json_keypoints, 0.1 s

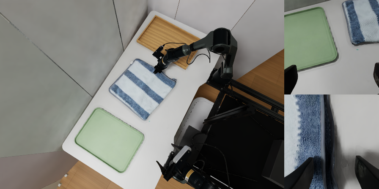R 366 -188 45, 26 2 -97, -19 -98 -7, 53. L 96 279 257, 77 -15 -62, -25 -97 -7, 100. Camera 221 282 1088, 14 -23 -96, -87 -50 0
{"right": {"points": [335.0, -189.9, 160.6, 372.6, -152.0, 47.2, 358.7, -223.2, 42.1]}, "left": {"points": [4.0, 297.0, 330.9, 81.3, 220.7, 252.2, 111.5, 336.3, 261.0]}}

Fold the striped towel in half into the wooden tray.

{"right": {"points": [335.9, -186.4, 153.7, 373.5, -149.3, 40.4, 360.3, -218.0, 35.2]}}
